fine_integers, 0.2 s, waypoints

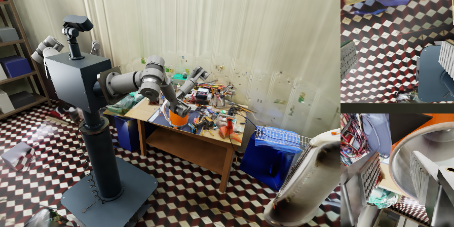R 582 -187 211, 20 49 -85, -91 -23 -34, 32. L 383 424 245, 2 0 -100, -3 -100 0, 81. Camera -555 -860 910, 70 47 -54, 56 -83 0
58183,-18743,21051,-21088,15202,1723,3178,38329,42443,24467,31369,-415,365,8060

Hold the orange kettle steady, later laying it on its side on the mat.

58132,-18533,20909,-21084,15204,1757,3087,38341,42436,24480,31368,-413,370,8060
